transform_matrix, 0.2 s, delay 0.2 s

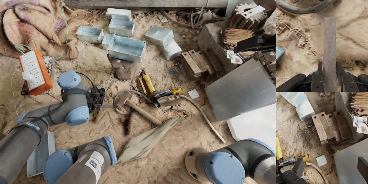R 372 -358 419, 48 2 -88, 1 -100 -1, 87. L 292 264 47, -1 -1 -100, -100 4 1, 25. Camera 71 -2 761, 40 2 -92, 1 -100 -2
right matrix: 0.876 0.010 0.483 0.372 0.002 -1.000 0.017 -0.358 0.483 -0.014 -0.876 0.419; gripper: 0.087
left matrix: -0.045 -0.999 -0.012 0.292 -0.999 0.045 -0.007 0.264 0.008 0.011 -1.000 0.047; gripper: 0.025

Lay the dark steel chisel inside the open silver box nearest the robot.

left matrix: -0.043 -0.999 -0.010 0.303 -0.999 0.043 -0.006 0.266 0.007 0.009 -1.000 0.059; gripper: 0.000
